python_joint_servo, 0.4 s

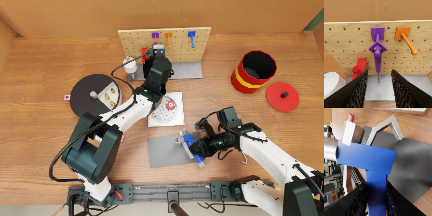R joints 13 79 30 -38 -46 -12, 155 -90 63, -12 72 -69, 38 -61 -70, 28. L joints -31 112 68 20 -29 -11, 505 42 172, 94 1 -34, 0 -100 -1, 41. Camera 68 26 801, 34 0 -94, -3 -100 -1
right.servo_j([0.227, 1.373, 0.527, -0.671, -0.809, -0.206])
right.gripper.move(0.028)
left.servo_j([-0.541, 1.952, 1.190, 0.358, -0.515, -0.188])
left.gripper.move(0.041)

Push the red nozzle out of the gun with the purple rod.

right.gripper.move(0.000)
left.servo_j([-0.543, 1.953, 1.181, 0.368, -0.523, -0.200])
